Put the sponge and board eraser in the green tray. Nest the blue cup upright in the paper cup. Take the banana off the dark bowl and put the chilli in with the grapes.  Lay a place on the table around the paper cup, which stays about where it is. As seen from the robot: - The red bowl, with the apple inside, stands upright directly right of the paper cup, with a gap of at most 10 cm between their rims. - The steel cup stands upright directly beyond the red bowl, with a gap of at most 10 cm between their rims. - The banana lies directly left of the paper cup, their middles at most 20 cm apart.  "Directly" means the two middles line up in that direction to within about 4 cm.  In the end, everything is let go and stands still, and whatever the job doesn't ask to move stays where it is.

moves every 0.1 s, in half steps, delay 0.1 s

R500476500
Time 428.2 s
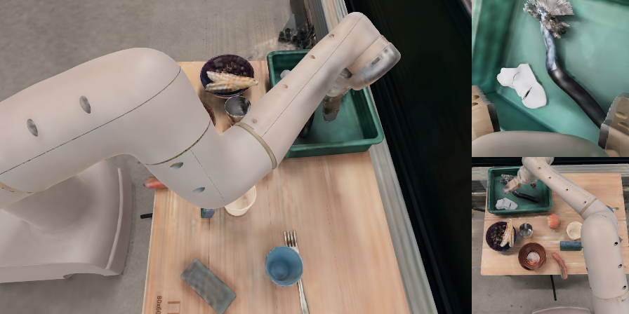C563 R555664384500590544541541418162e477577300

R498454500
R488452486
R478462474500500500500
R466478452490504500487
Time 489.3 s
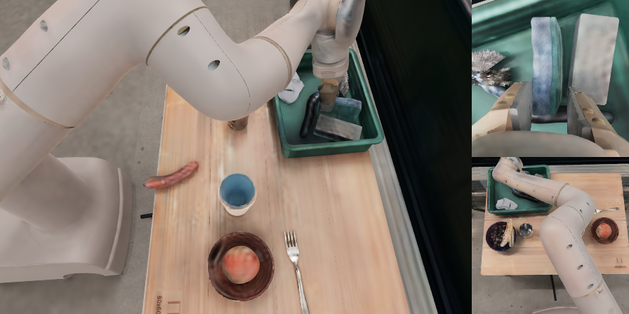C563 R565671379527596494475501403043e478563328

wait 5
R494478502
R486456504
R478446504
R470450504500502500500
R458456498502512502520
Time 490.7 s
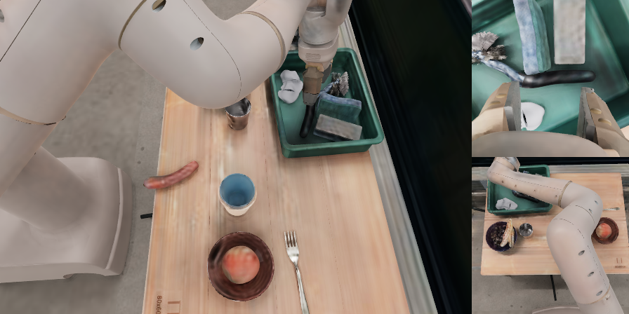C563 R548657379519598492457501410089e473552323

R434484490506532510533
R434488488508530510526
R434488486508530510512
R436492486508532508500
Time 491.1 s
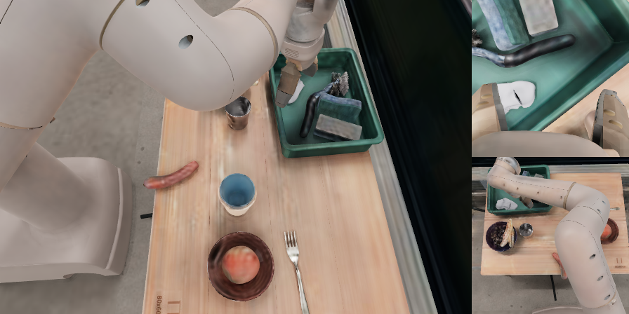C563 R535656378511599493439501421125e471548319

R436494486508532508500
R434498486508532508500
R440498486508528506500
R460498488506516504500
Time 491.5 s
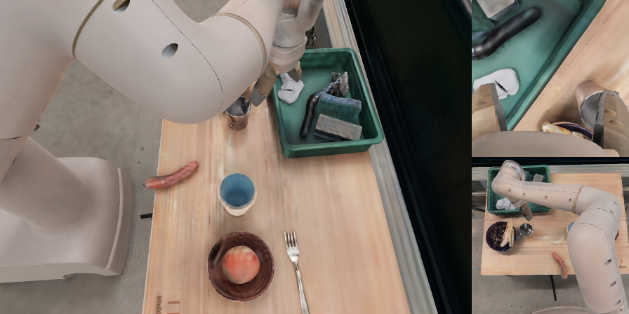C563 R521656377504600497421501438127e468544311

R468500488502508502500
R466504492502506502500
R468502494502504500500
R474500494502504500500
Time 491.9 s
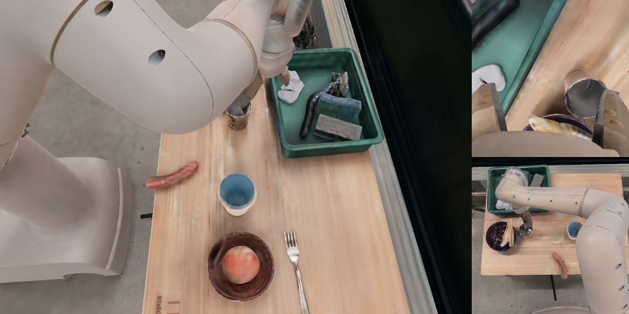C563 R513657375501600499417501444127e465541307

R480500494
R484502496
R484502496500502500500
R486500496
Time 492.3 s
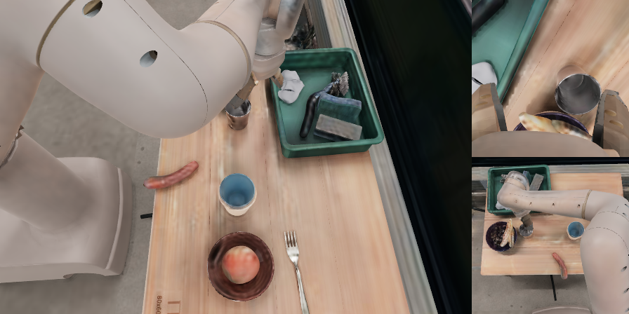C563 R510657375501600500416501445127e464540305

R486500496500502500500
R488500498
R492500498
hold
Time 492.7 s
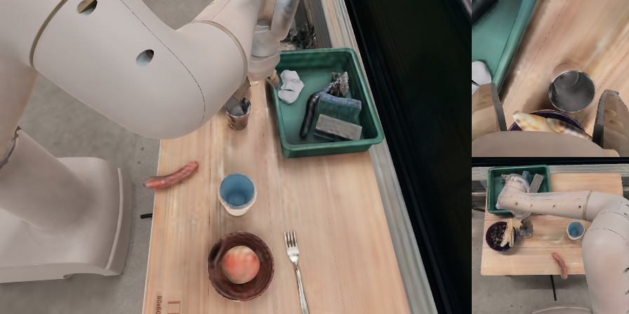C563 R507658374501600500416501446127e463539304

hold
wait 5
R480506498
R460510494
R458520492
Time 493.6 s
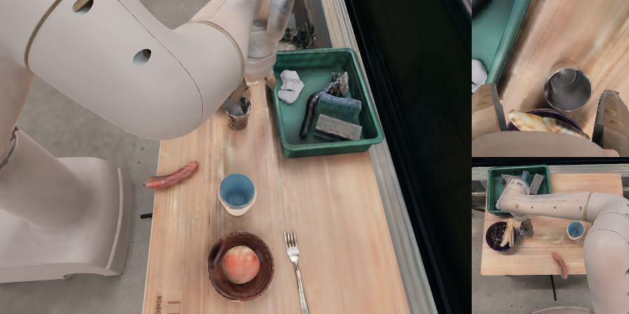C563 R503659374501600500416501446127e463539303

R466526492
R478532494
R492536496
R498534498
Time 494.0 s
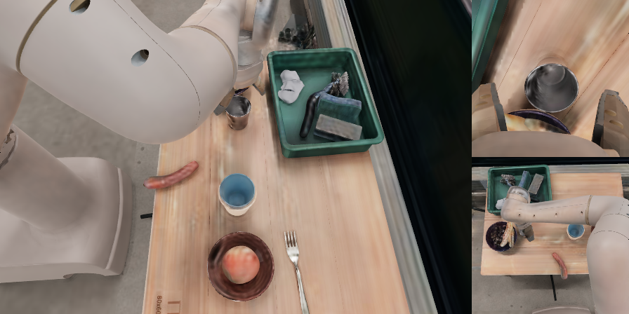C563 R499663373502600500416501446127e462538302

R498530498
R498522498
R498520498
R500512500500500500460
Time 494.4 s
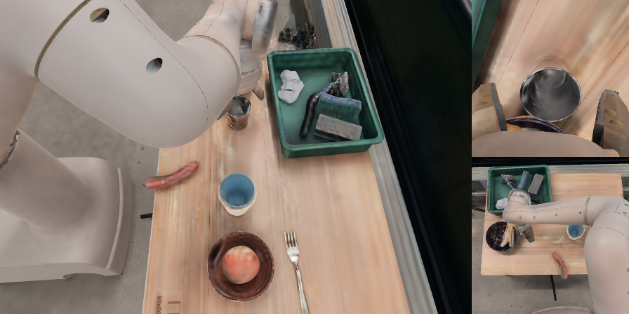C563 R499669373501600500416501446127e464541303

R498506498500500500460
R500504498500500500460
R500502500500500500460
R500502500500502500460
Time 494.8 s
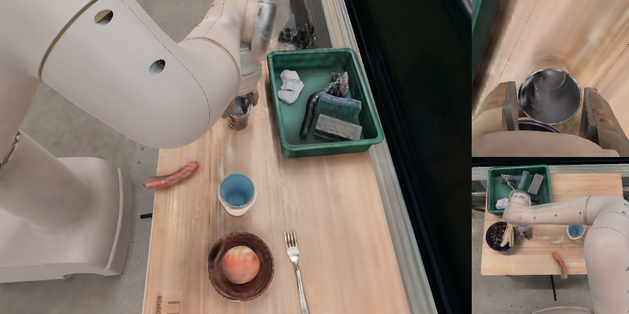C563 R499669373502600500416502446080e464541303

R500502498500502500460
R500502498500500502460
R500502500500500502460
R500482498
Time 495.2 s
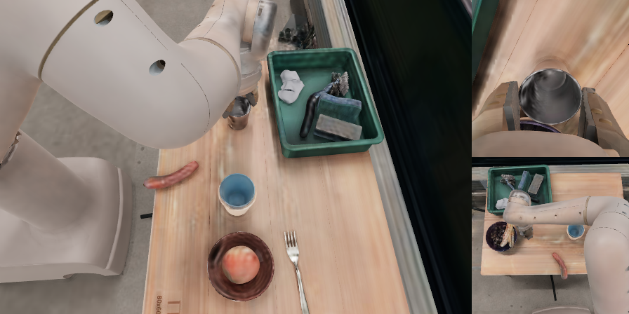C563 R499669373501600501415501447078e464541303

R500464498
R504438502
R504420506
R504446506
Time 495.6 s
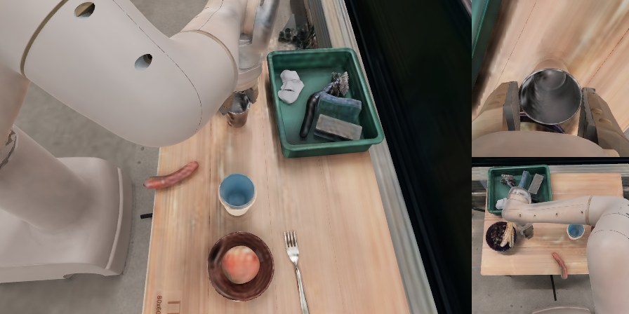C563 R498662372500600499415500447078e462538302

R504476504
R500494502
R500496504
R500494504
R500494504
R500496504
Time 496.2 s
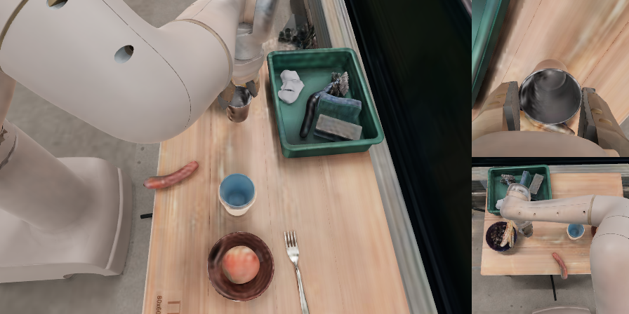C563 R498658372501600500415501447078e460536301

hold
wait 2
R506482488
R510464476
R522464458
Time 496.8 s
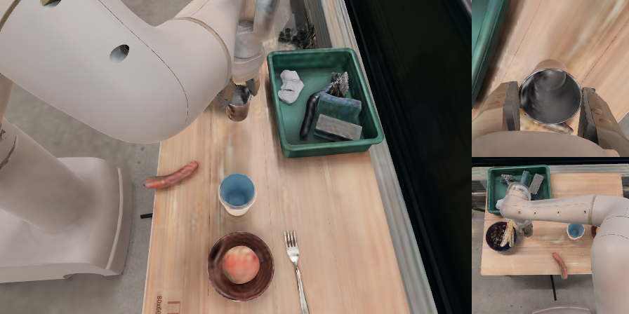C563 R499655372500600500416500446078e459535299

R528472444
R532482430
R534488426
R534492426
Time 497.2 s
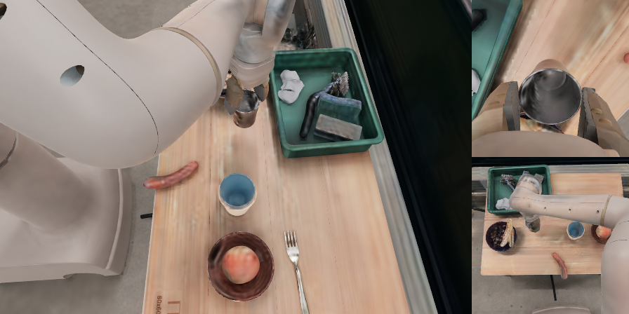C563 R504650361500600501416501446078e456533293

R534496426
R532498426
R532500426
R520502450
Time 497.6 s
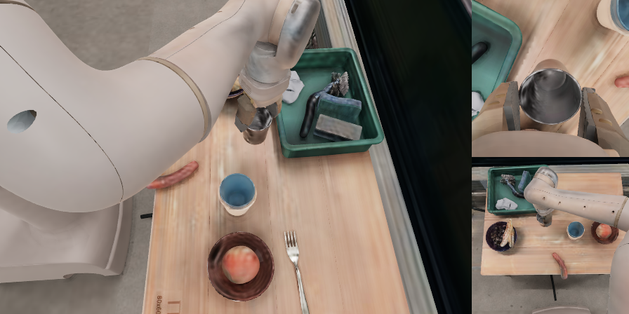C563 R510648348501600501416501446078e453532286

R520506450
R526506440
R530506424
R518506450
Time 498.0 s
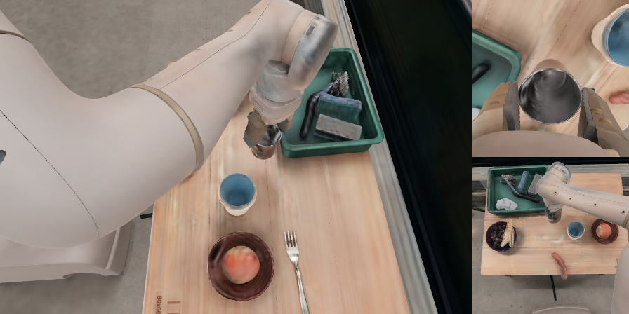C563 R516649336501600501416501446078e452533281

R518508450
R526508440
R530510424
R518508450
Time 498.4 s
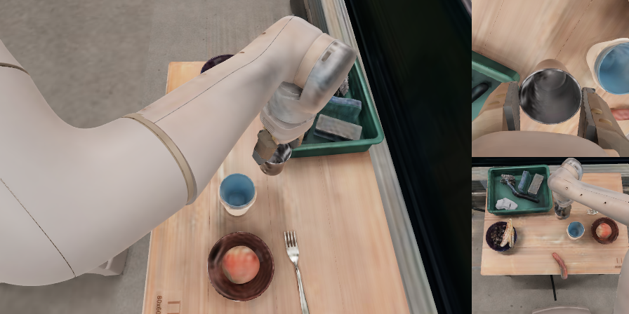C563 R520649327501600501416501446078e451535278

R518510452
R524510440
R528514426
R516510450
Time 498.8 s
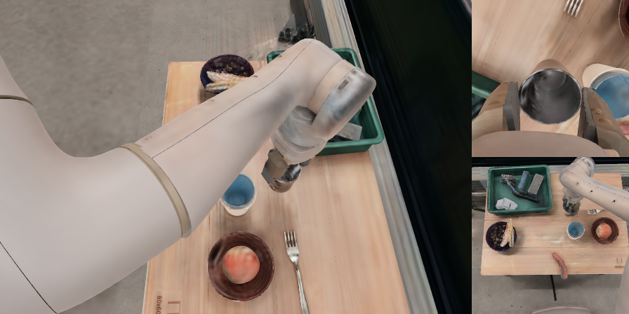C563 R525650315501600501416501446078e451537274

R516512452
R524514440
R528516426
R516512452
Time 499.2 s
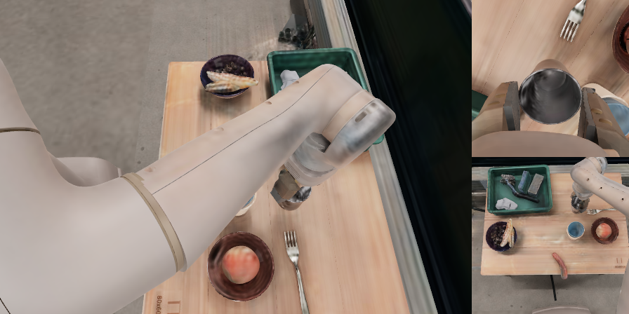C563 R529652306501600501416501446078e451539271

R516514452
R524516440
R528520426
R516516452
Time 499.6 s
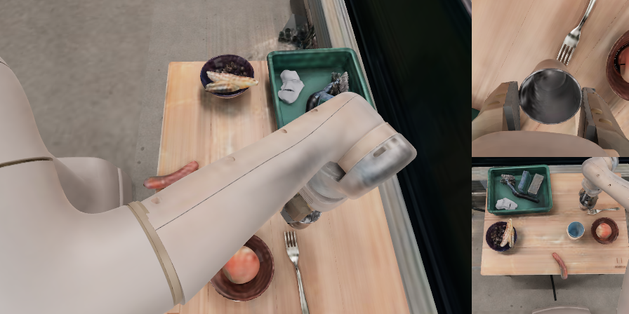C563 R534653295501600501416501446078e452543268

R514518454
R522520442
R526524428
R514520452
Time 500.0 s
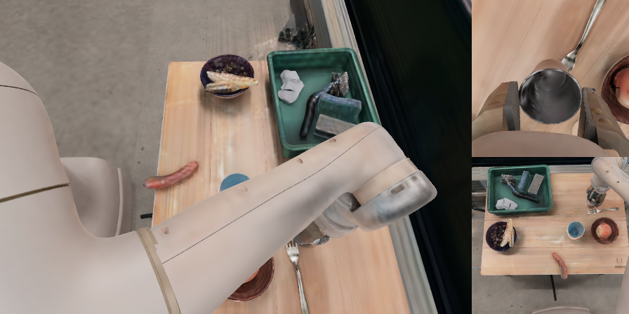C563 R539656285501600501416501446078e454547266

R512522458
R516524456
R516526452
R510522464
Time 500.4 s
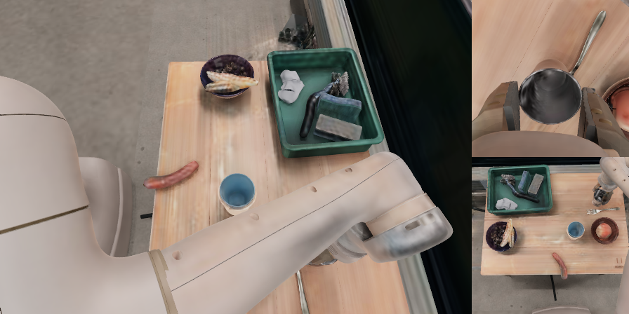C563 R543660276501600501416501446078e456552265

R504526478
R500528488
R500526490
R500522490
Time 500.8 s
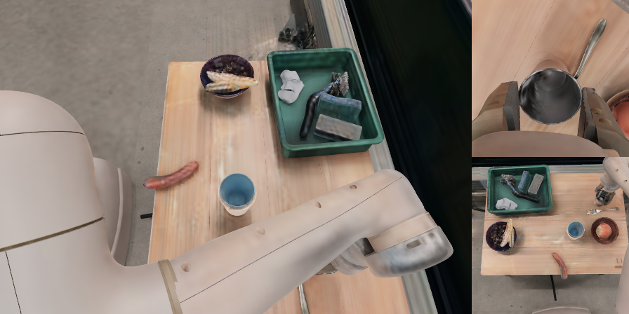C563 R543664274501600501415501447078e457556264

R500520490
R500518490
R500518490
R502518490
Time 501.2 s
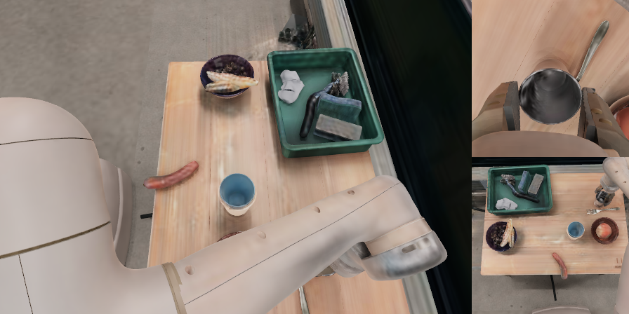C563 R544667273501600501415501447078e458557264

R500512492498500500523
R500506492498500500523
R500504494498500500519
R498504496
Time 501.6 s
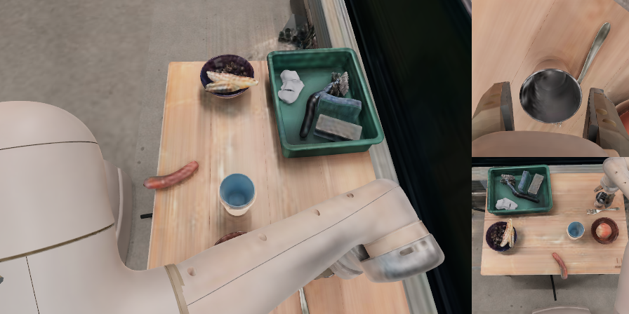C563 R544668272501600500415501447099e458558264

R498504496
R498504496
R498502498
R500502498
hold
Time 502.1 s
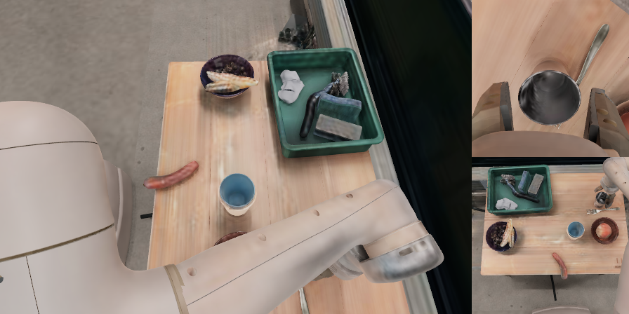C563 R544669272501600500415500447099e458558264

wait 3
R500476502
R500452502
R496444516
R492450530
R480460552502496498500
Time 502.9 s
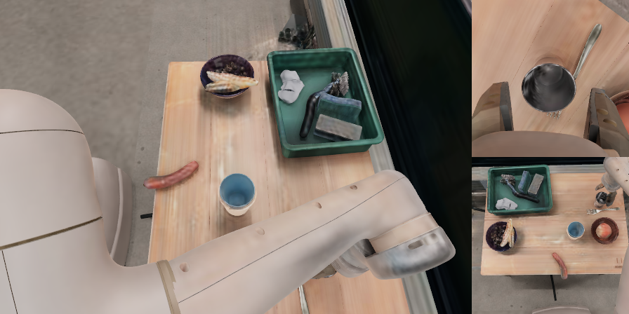C563 R542660274501600499415500447099e456553264

R476464564502492498500
R480470556500492500500
R480474558500490500491
R476478566500486500491
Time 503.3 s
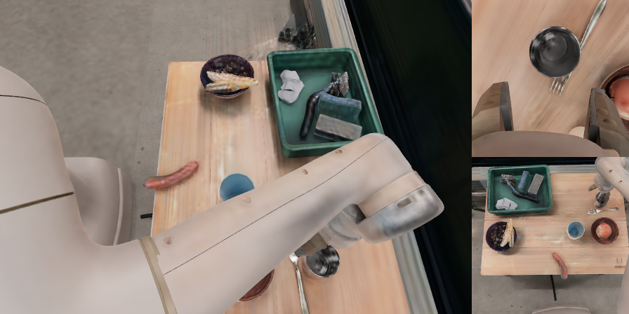C563 R538656284501600500418500443098e454547266

R474478572502484498495
R486484546502490498500
R484486544500488500500
R476488558500484500500
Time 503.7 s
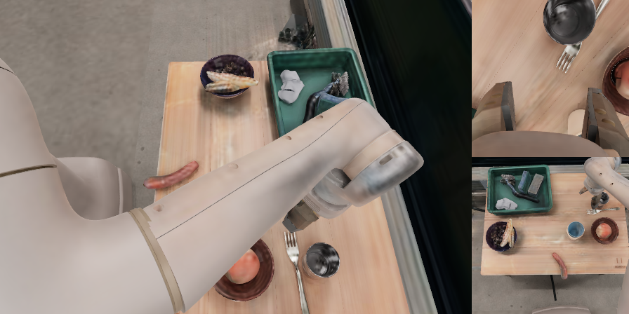C563 R534653295501600500423501436092e452543268

R472486574500480500500
R484488546500488500500
R484490548500486500500
R476492558500482500500
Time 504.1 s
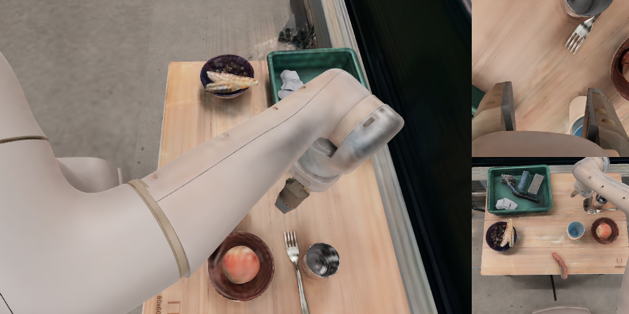C563 R530651305501600500430501429092e452540271

R472490574502480500500
R482490548500488500500
R482492546500488498500
R476494560500482500500
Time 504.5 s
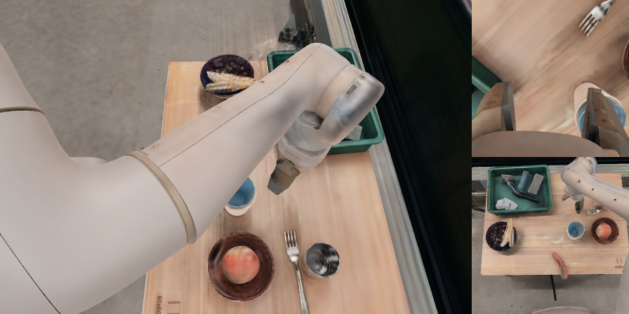C563 R526650316501600500438501422092e452538274

R472492572500480500500
R482494548500488500500
R480494548502488500500
R474496560500484500500
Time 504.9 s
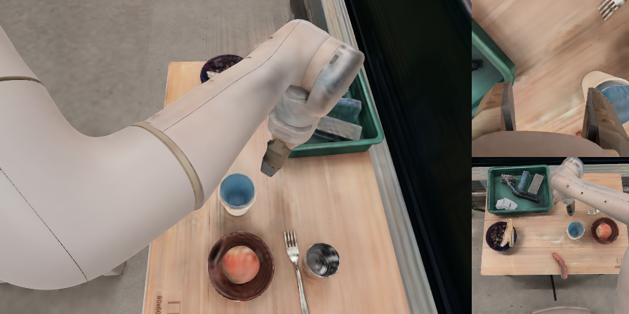C563 R522650326501600500446501416092e453536278

R472494572500480500500
R482494548500486500500
R480496548500486500500
R474498558500482500500
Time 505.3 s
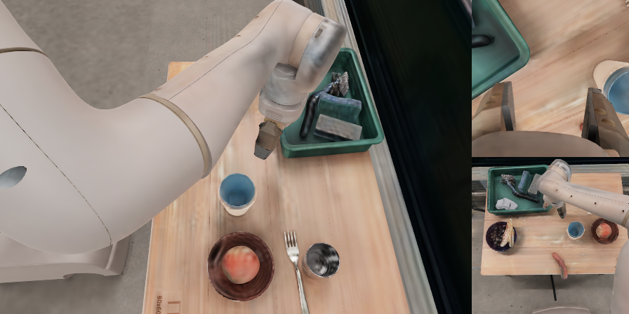C563 R518649337501600500455501411092e454535282

R470498574500480500500
R482498548500488500500
R480498548502486500500
R474500558500482500500
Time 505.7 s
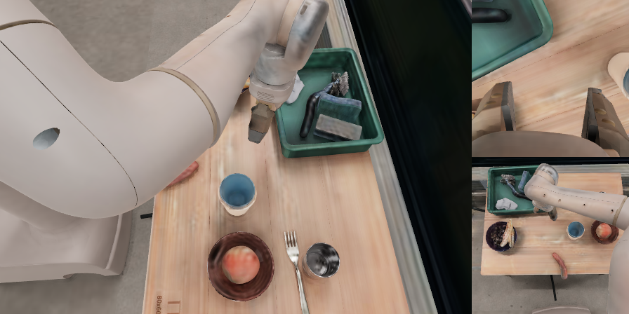C563 R514649348501600501465501406092e456535287

R468500574500480500500
R478500550500486500500
R480502546500488500500
R476504558500484500500
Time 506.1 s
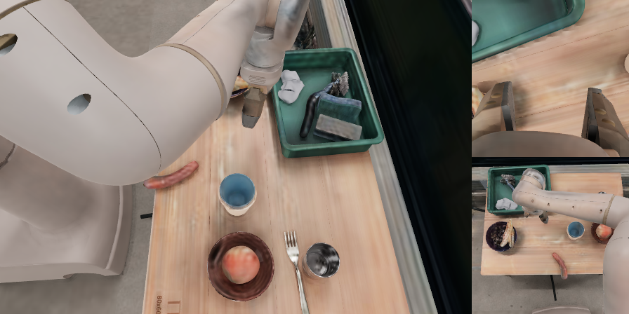C563 R509650358501600501475501403092e457535292

R468504574500482500500
R478504548500488500500
R478506546500490502500e512512522
R474508556500492500500
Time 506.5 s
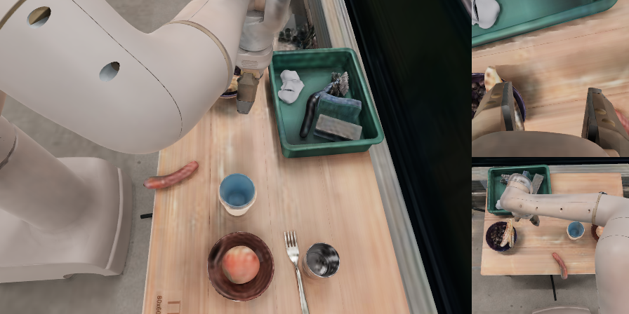C563 R505650369501600501484501401092e460536298

R468510574502490500500
R478508548500492502500
R478512544
R478514550
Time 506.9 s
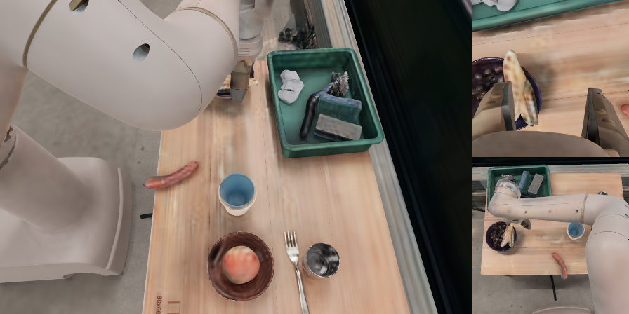C563 R501652380501600501489501401092e462538305

R478514552
R482510544
R488506528
R490508522
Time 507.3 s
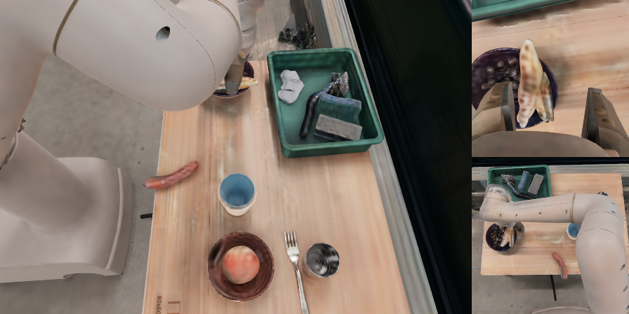C563 R497654387500600500489500401092e464540311

R492510520
R492510520
R492508518
R494508516
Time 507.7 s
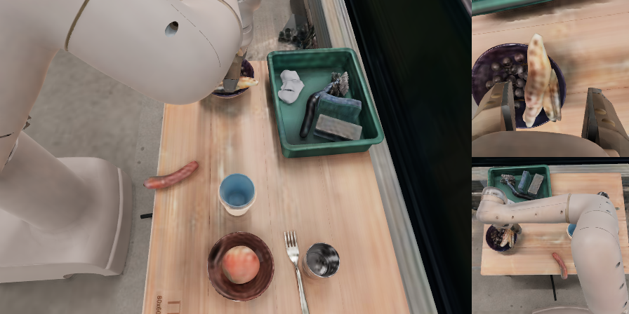C563 R496656391500600500489500401092e465541313

R494508514
R494508514
R494506514
R496504508
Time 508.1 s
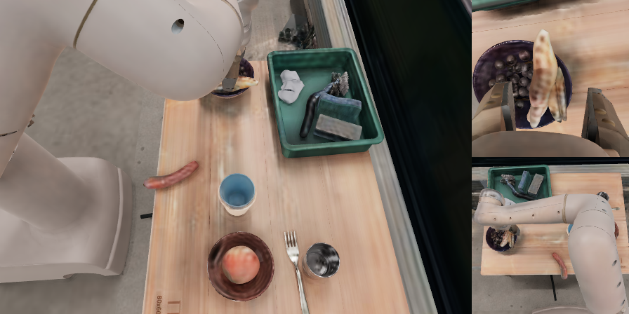C563 R495658393500600500489500401091e466542315

R498500504
hold
hold
R498516504
R498532508
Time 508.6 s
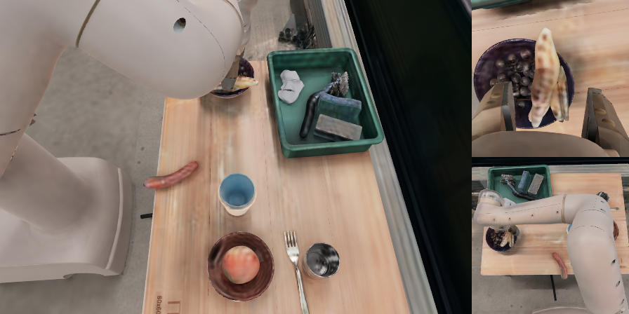C563 R495659394501600501489501401091e467543316

R496534504
R496532498
R498524496
R498520496
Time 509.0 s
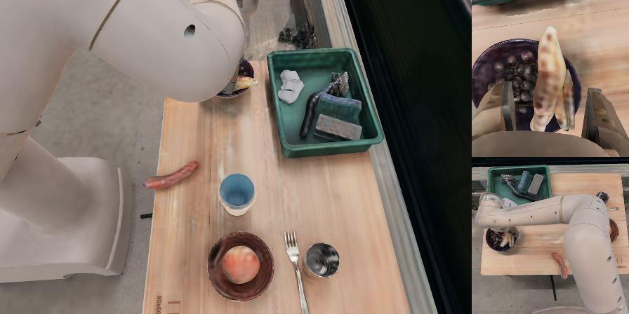C563 R495664395500600501489501401091e468545317

R500512498500498500460
R500506498500498500460
R500502496500500500460
R498502496500500500460
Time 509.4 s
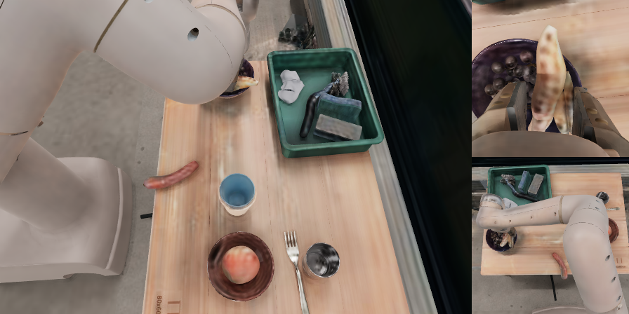C563 R495666395500600501490501401053e469546318

R500502496498500500460
R500502496498500500460
R500502498500500500460
R500482498
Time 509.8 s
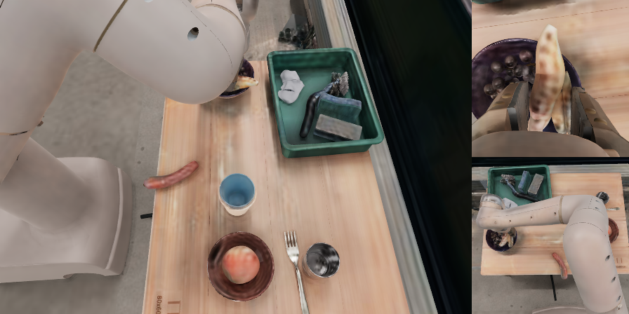C563 R495666395500600501490501401053e468546317

R500464498
R500438502
R500422506
R504446506
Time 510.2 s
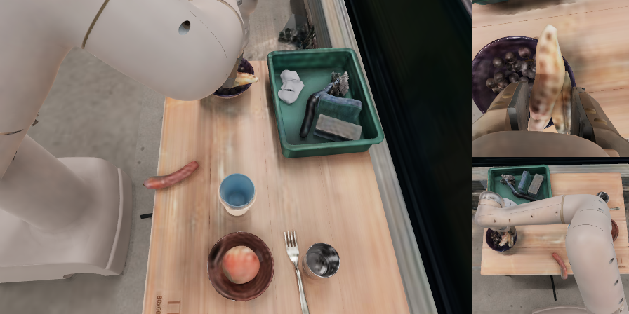C563 R494657394500600500490500400053e467543316

R504476506
R500494504
R500494504
R500494504
R500496504
R500496504
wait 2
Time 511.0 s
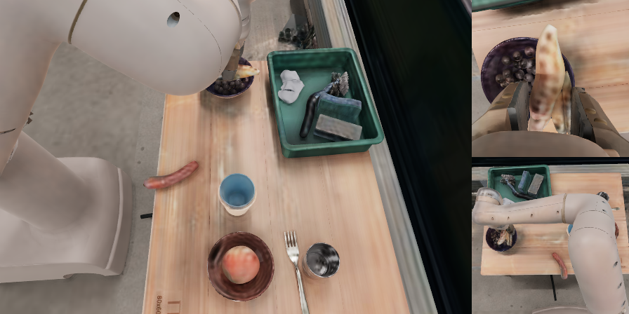C563 R495654394500600501490501401053e465540315

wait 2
R502504476
R502510450
R506514428498498500490
R508516422498496500490
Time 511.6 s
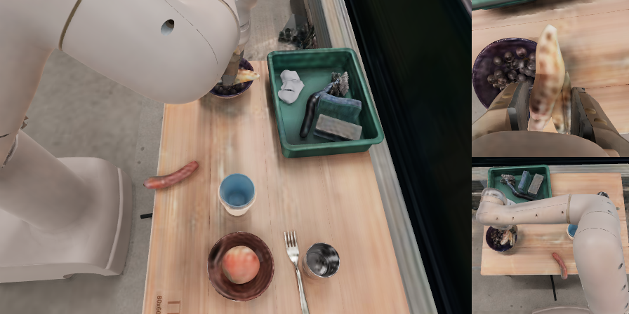C563 R495655389500600501491501400053e464540311

R508514432
R508514432500498498490
R508516428500496498490
R508518420500496500490
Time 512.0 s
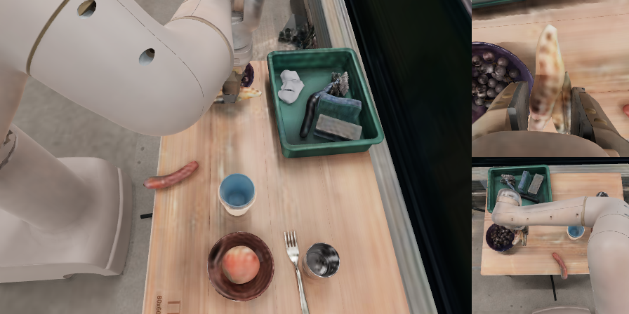C563 R496659374500600501495501400053e462539301

R506512448
R506514448500498500490
R506518438
R506522422498496500490
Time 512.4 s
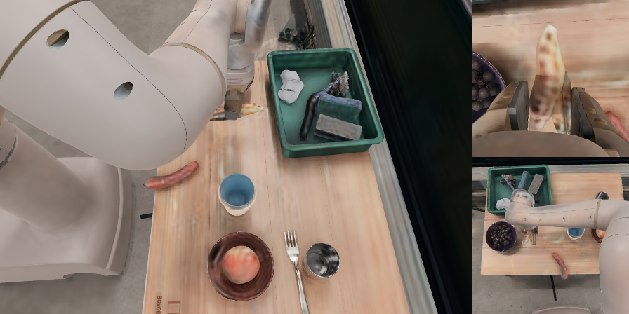C563 R497661365500600502498502400053e459538294

R506514448
R506518448
R506524438500496500490
R506530420498496500490
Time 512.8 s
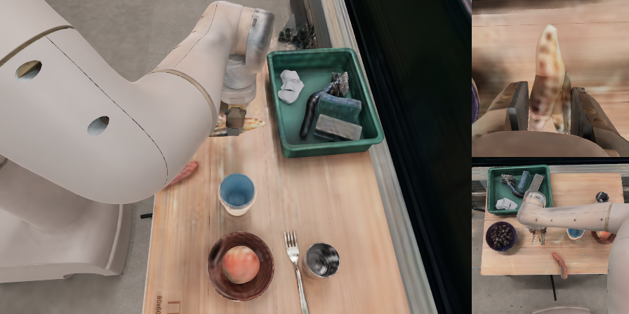C563 R498664355500600502501502400053e457538288

R504520446
R502524456500500500490
R502530456
R500532450498500500490
